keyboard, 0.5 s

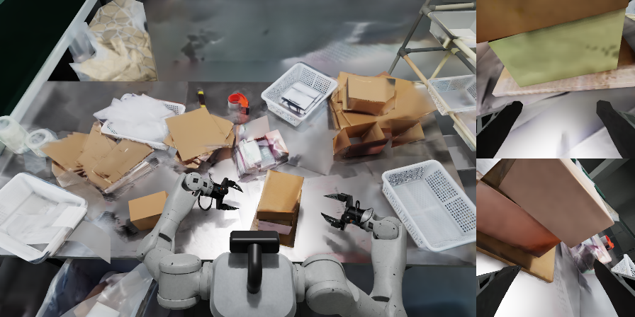R 356 1108 506, -74 39 55, 15 -70 70, 82. L -7 1191 577, 82 57 -4, -23 26 -94, 82. Camera 1281, -1 83 56, 100 1 0

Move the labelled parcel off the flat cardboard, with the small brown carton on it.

R> a1 f5 s1 q2 l1
